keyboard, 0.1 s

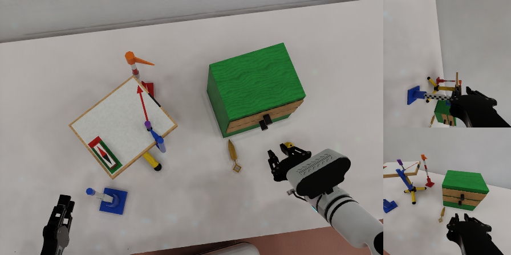R 186 821 166, -30 72 63, 89 -3 46, 23. L -229 727 50, 13 23 96, 6 -97 23, 27. Camera 935, 0 97 26, 100 0 0

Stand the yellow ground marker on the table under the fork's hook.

R> d12 f6 w4 i2 e2 j1 L> a6 r3 w5 k2 e2 j2
